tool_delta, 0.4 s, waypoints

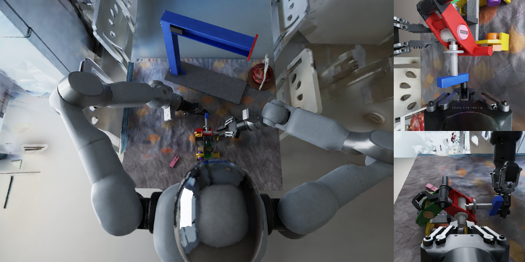R 80 1108 353, -69 72 -1, 0 1 100, 17. L 38 1143 458, 71 70 1, -70 71 -1, 13. Camera 1217, -1 95 31, 100 1 0

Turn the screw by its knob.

R500500500500500500483 L505484507500500500487
